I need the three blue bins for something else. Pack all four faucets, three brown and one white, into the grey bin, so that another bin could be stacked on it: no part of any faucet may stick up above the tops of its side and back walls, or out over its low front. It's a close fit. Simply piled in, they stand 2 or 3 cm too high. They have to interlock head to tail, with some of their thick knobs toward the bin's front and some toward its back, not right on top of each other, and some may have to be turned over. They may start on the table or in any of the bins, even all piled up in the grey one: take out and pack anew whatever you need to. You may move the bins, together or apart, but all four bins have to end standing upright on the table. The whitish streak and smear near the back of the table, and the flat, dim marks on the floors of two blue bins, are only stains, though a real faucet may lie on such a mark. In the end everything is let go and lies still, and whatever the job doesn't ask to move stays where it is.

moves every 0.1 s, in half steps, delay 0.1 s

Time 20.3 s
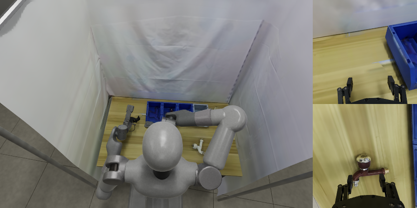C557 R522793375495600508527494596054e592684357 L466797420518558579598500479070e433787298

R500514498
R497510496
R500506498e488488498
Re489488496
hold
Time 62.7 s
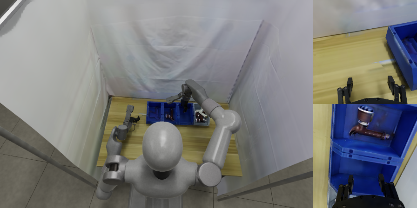C557 R559790434498600501479499598051e595704363 L466797420518558579598500479070e433787298

R442498493486520516500
R457500497490514512500
R459502495490510512500
R450502492486514514500
R450502492486514514500e467508511
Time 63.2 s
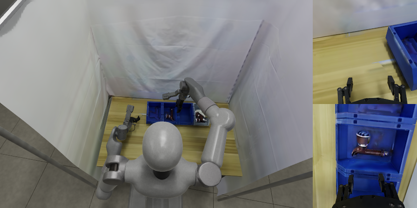C557 R548789432485599492491507599051e589706366 L466797420518558579598500479070e433787298

R461506494489512510500e469504509
R476508500493508505500
R475508498493506505500
R479508495495506505500
R481506497495504505500
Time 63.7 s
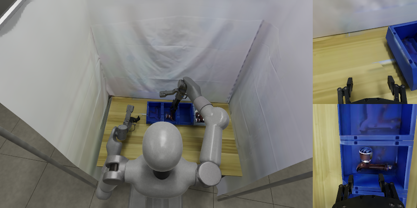C557 R540790431477596485499515599051e583709368 L466797420518558579598500479070e433787298

R488508498
R496512499498502500500
R494512499
R492514499
R491512497498502502500
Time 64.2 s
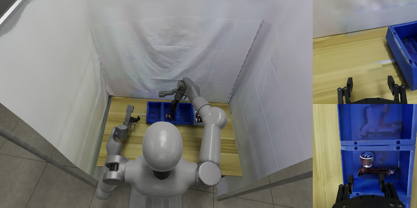C557 R538792431474595483501517598051e581710368 L466797420518558579598500479070e433787298

R493506497
R496502501e490494502
Re490492502
hold
hold
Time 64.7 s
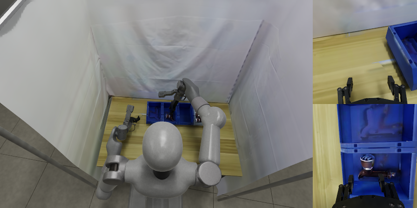C557 R537794431473595483502518598051e579710368 L466797420518558579598500479070e433787298

hold
hold
hold
hold
hold
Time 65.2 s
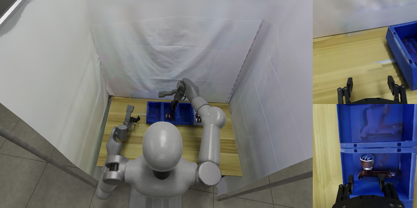C557 R537794431473595483502518598051e579710368 L466797420518558579598500479070e433787298

hold
R500520498
R500544498500498498500
R499560492498496498500
R497560494
R499542496498498498500
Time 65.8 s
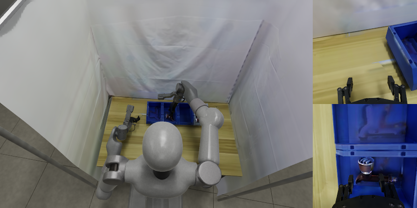C557 R536802430474595483500518598051e578714369 L466797420518558579598500479070e433787298

R499534494
R497532494
R499524496
R497518496
R497518496
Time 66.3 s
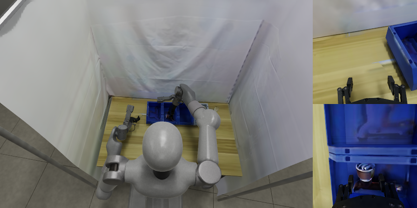C557 R535809430474595482500519598051e575719369 L466797420518558579598500479070e433787298

R497518494
R499514496
R499512496
R497514496
R497514496
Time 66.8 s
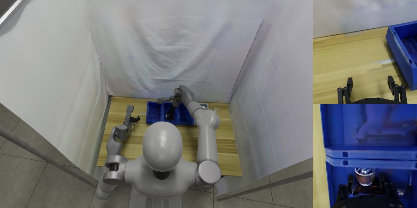C557 R535812429474595482500519598051e575721369 L466797420518558579598500479070e433787298

R497514496
R500510498
R502506498498500500472
R502502498500500500472
R502502498500500500482
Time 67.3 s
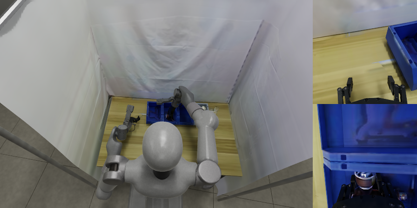C557 R534814429474595482500519598039e574722369 L466797420518558579598500479070e433787298

R502502498500500500487
R502502498498500500487
R500502498498500500487
hold
hold
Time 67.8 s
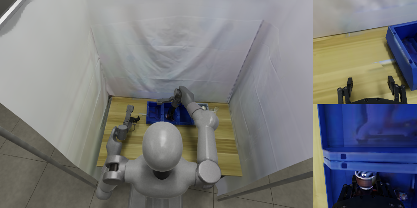C557 R534814429474595481500519598037e574722369 L466797420518558579598500479070e433787298

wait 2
R500478500
R500456500
R501432504
R499422504
R501420504
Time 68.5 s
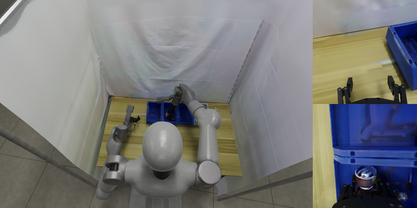C557 R534806428475595480499520598037e577716369 L466797420518558579598500479070e433787298

R505422503502500500490
R520426501504498497490
R534430499503496495490
R556452495502494489490
R570472493502492488490e518456487
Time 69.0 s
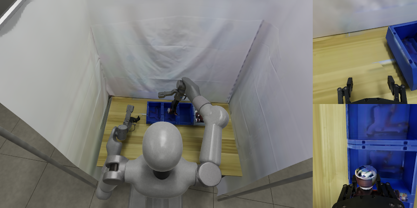C557 R539789427478596481498519598037e582705367 L466797420518558579598500479070e433787298

R575480490502490488490
R548486496503496491490
R546492495503496491490
R562496492502492489490
R576494492502492488490
